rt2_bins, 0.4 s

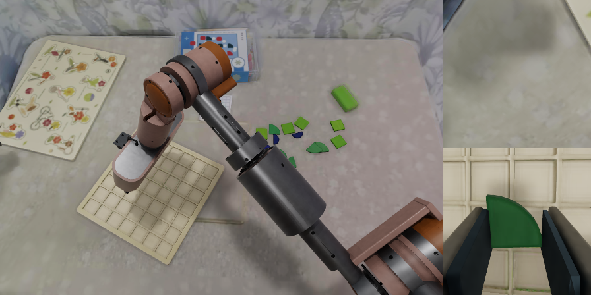R 439 103 45, 6 35 -93, 90 -43 -10, 24. L 445 419 91, -1 1 -100, 67 -74 -1, 78. Camera 234 -78 582, 42 4 -91, 3 -100 -3

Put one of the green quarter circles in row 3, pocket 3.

0 130 125 122 128 129 127 192 128 128 128 128 128 128 0
